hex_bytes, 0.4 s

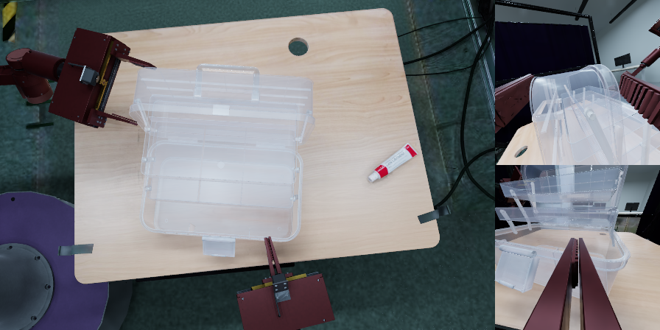R 41 833 59, -23 5 97, 97 0 23, 0. L -188 678 302, 88 -30 -38, -32 23 -92, 92. Camera 946, 0 97 25, 100 0 0

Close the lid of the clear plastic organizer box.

800800800800800800FFF83F8FB84375D7BA952000
